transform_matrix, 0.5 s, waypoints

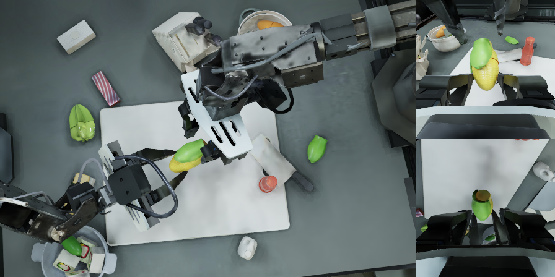R -58 0 158, -27 24 -93, -93 -30 19, 43. L -77 45 111, 34 -84 -42, -94 -33 -10, 30. Camera -186 6 846, 20 -3 -98, -15 -99 0
right matrix: 0.236 -0.934 -0.270 -0.058 -0.924 -0.301 0.235 0.000 -0.301 0.194 -0.934 0.158; gripper: 0.043
left matrix: 0.056 -0.938 0.341 -0.077 -0.427 -0.332 -0.841 0.045 0.902 -0.099 -0.420 0.111; gripper: 0.030

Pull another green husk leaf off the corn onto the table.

right matrix: 0.209 -0.938 -0.277 -0.062 -0.919 -0.285 0.272 0.027 -0.334 0.198 -0.922 0.135; gripper: 0.044
left matrix: 0.057 -0.938 0.343 -0.077 -0.426 -0.333 -0.841 0.045 0.903 -0.098 -0.419 0.111; gripper: 0.000
